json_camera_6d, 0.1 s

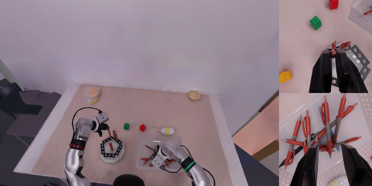R 110 373 870, -24 58 78, -75 -62 23, 31. L -189 203 878, 56 25 79, 55 60 -58, 7. Camera 991, 1 -69 -73
{"right": {"position": [0.110, 0.373, 0.870], "rotation": [-0.611, 0.530, -0.588, -0.754, -0.616, 0.228], "gripper": 0.031}, "left": {"position": [-0.189, 0.203, 0.878], "rotation": [0.623, -0.757, -0.197, 0.549, 0.603, -0.579], "gripper": 0.007}}

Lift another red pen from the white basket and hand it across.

{"right": {"position": [0.110, 0.372, 0.869], "rotation": [-0.610, 0.529, -0.590, -0.754, -0.616, 0.227], "gripper": 0.032}, "left": {"position": [-0.189, 0.202, 0.878], "rotation": [0.623, -0.757, -0.198, 0.549, 0.603, -0.578], "gripper": 0.000}}
